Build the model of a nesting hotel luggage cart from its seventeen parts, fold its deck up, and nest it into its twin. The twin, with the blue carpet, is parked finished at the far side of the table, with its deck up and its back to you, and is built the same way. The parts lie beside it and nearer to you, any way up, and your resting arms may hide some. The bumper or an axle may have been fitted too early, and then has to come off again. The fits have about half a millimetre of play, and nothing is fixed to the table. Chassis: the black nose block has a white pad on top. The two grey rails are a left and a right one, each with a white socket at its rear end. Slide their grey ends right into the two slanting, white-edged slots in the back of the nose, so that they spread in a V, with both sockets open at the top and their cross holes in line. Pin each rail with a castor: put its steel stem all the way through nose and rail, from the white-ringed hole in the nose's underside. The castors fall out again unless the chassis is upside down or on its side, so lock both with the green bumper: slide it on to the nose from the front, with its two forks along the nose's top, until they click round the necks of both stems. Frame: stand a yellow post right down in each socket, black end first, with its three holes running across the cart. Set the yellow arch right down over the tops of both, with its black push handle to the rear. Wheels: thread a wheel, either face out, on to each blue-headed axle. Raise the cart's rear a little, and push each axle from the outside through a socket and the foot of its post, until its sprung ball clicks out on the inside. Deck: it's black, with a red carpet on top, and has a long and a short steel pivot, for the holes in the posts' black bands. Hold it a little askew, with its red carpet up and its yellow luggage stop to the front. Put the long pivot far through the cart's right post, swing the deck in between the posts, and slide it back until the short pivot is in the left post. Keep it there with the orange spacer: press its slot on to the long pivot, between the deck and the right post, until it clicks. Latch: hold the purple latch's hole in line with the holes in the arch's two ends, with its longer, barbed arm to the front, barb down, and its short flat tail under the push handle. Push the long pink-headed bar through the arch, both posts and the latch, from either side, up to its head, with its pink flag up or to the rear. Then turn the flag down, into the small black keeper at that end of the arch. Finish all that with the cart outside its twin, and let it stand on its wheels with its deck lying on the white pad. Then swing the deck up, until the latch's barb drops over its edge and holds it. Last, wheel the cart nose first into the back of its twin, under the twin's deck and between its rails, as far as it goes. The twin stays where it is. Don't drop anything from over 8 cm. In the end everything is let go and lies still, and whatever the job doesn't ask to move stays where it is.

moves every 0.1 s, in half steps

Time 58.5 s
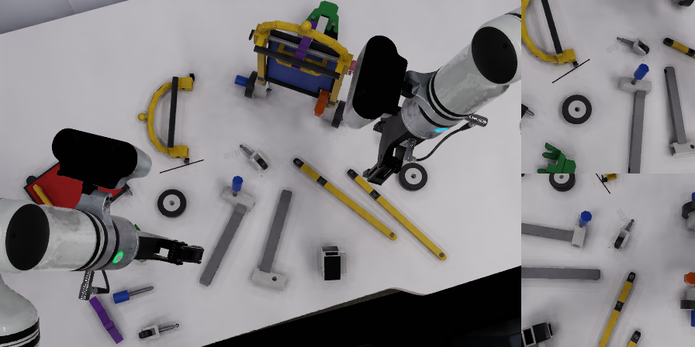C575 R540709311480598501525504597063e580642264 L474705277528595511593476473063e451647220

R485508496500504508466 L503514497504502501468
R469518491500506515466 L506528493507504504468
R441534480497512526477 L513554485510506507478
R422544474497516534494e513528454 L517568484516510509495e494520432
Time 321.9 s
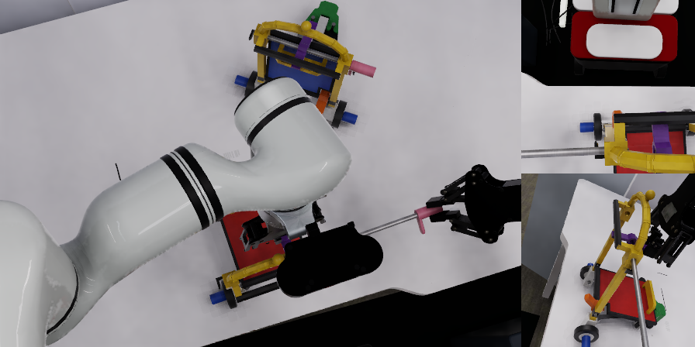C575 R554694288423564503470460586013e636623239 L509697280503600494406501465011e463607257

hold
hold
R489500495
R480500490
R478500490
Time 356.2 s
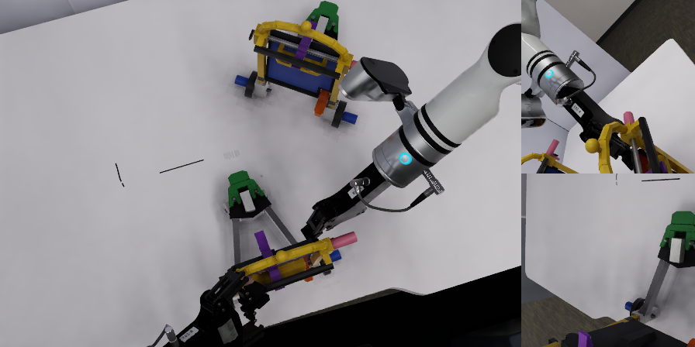C575 R516703280440567458562573529000e597627278 L503692263569536563522572434009e415625186

R505498489e511510489
R504500495e505510491
R502502494
R500502494
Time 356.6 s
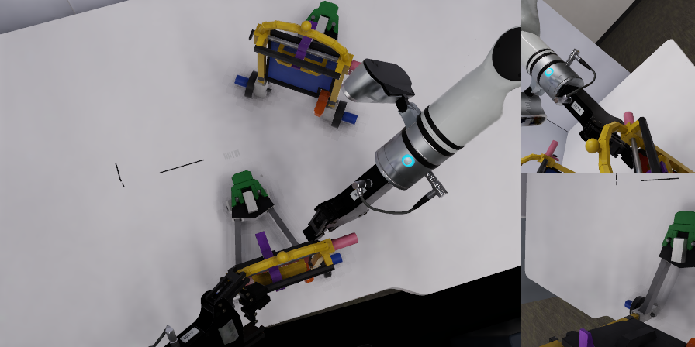C575 R516702280439568458562573529000e598628276 L503692263569536562522572434009e415625186

R502502494
R502502494
R502502494
R501500496
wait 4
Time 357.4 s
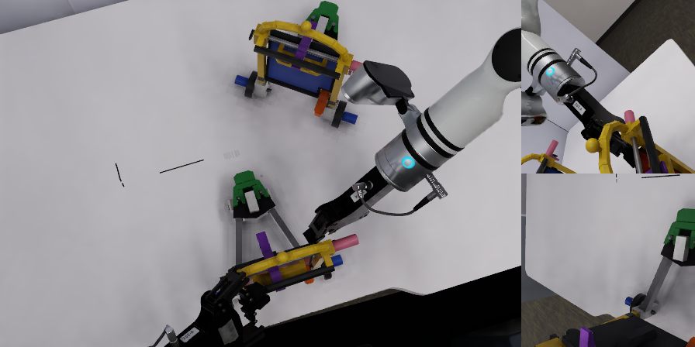C575 R516702279440567457562573529000e598628276 L503692263569536562522572434009e415625186

hold
R496504507500504500500
R493506517498508499500
R491506525496510499500
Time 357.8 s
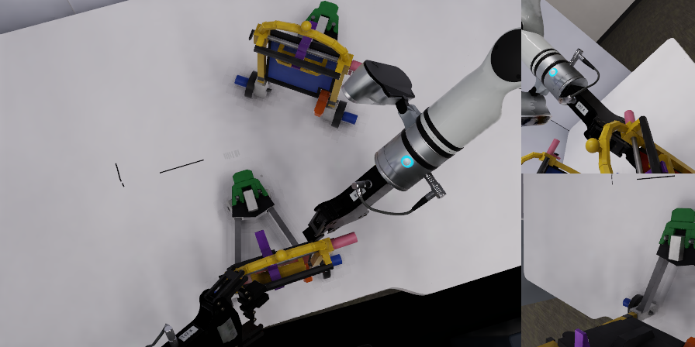C575 R516704280439567458563573526000e597628276 L503692263569536563523572434009e415625186

R488504528496512499500
R486504529496512499500 L503500497
R488504530496512499500 L503500497
R489502526498510499500 L503500497
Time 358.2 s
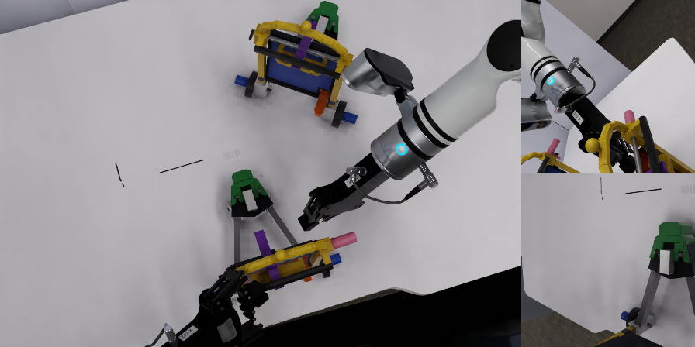C575 R515705285437567460566573519000e594628277 L503692263569536563523572434009e415625186

R489502524498508499500
R491502518500506500500
R493498510
R496498507
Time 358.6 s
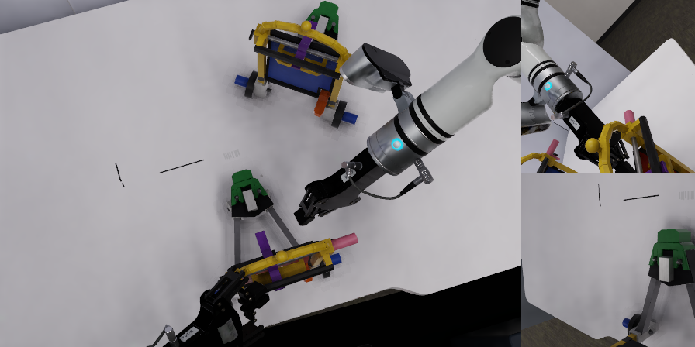C575 R514705286437566461566573517000e592628278 L503692263569536563522572434009e415625186

R500500508
R499500510
R499498510
R500498508
R499498504
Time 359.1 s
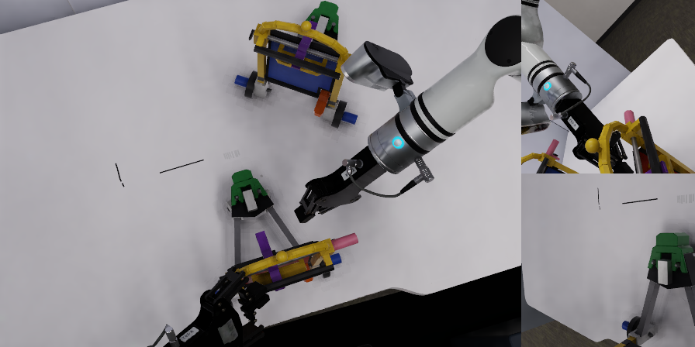C575 R514705287436567462566573517000e592628278 L503692263569536563522572434009e415625186

hold
hold
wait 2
R517500507
R536500512
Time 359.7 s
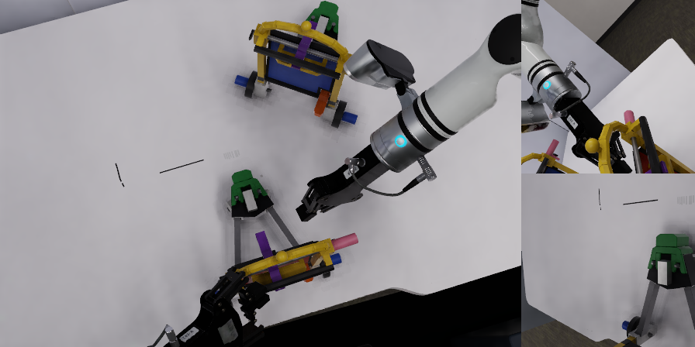C575 R515705288436567462566573517000e594628278 L503692263569536563522572434009e415625186

R557500512499504496500
R564498507500508492500
R587492493504516485500
R607488482506524477500
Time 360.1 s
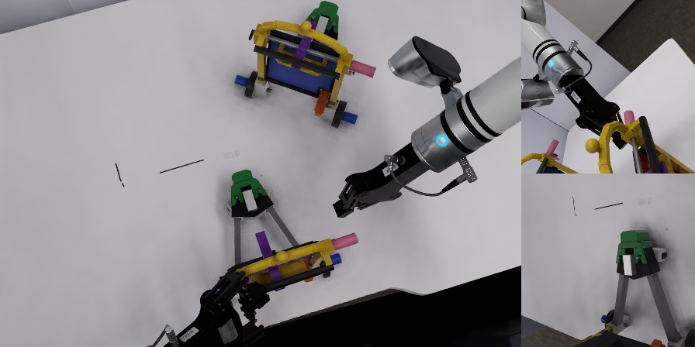C575 R529703288438572468573568511000e608625274 L503692263569536563522572434009e415625186

R619488475507526475500
R614488478509524475500
R586490482507518481500
R562494486506512487500e547480457
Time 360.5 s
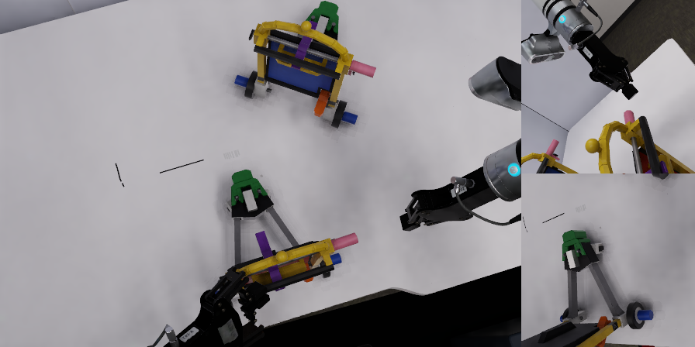C575 R547700284445581481583556501000e628617264 L503692263569536563522572434009e415625186

R529498493502506494500e522498475
R512502495
hold
hold
L496500513500496500492
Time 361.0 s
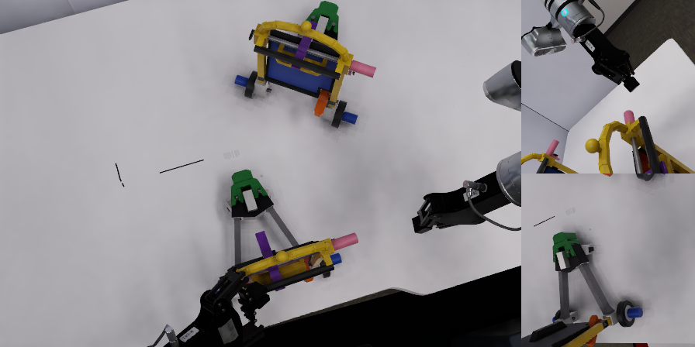C575 R550700283446582482584555500000e630616261 L503692263569536563523572434009e416625186

L493500527500490500492
L486500544500490500492
L482500551
L476500556500504500492
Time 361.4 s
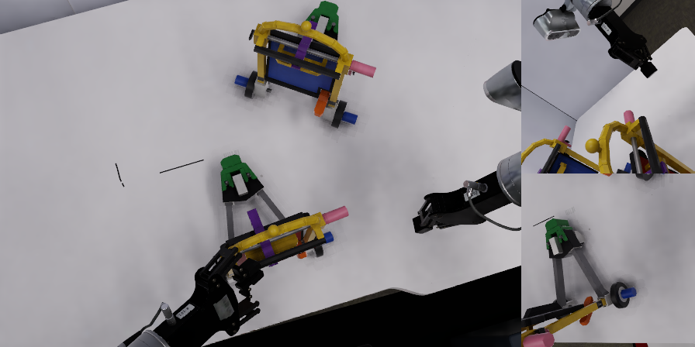C575 R550701283446582482584555500000e630616261 L501692271567536565526571434009e416626190

L477498554502510501492
L478498548501516502492
L482498543501518502492
L482498541503520503492
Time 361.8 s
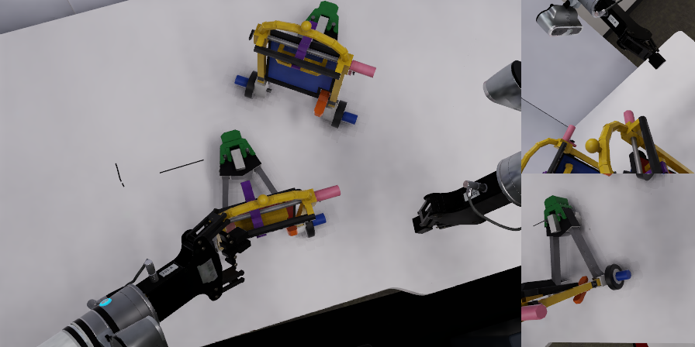C575 R550701283446582481584555500000e630617261 L497692280573536558519571432009e414621207

L484498535502522501492
L487498532501522502492
L490498530503520503492e516496546
L493498527502520501492e519506536
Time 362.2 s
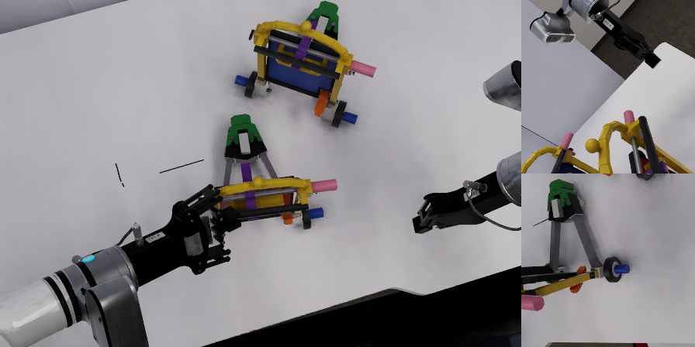C575 R550700283446582481584555500000e630617261 L495692286581536547509571430009e416617220

L494498523504520501492
L497498520504516501492
L498498516502512501492
L499498510500506500492
